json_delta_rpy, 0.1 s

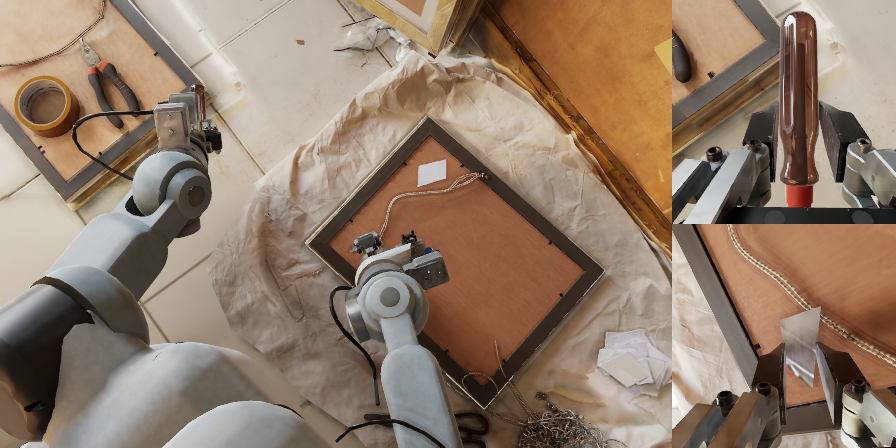R 322 152 33, 26 36 -90, -37 -82 -44, 21. L 266 477 120, 38 43 -82, 75 -67 0, 26. Camera 137 47 1329, 13 13 -98, 69 -72 0

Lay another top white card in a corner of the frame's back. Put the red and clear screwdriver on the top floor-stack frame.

{"right": {"position": {"x": 0.5, "y": -0.5, "z": 0.0}, "grip": 0.07}, "left": {"position": {"x": 3.9, "y": 28.0, "z": 0.3}, "rotation": {"roll": 0.0, "pitch": -0.1, "yaw": 6.2}, "grip": 0.00}}
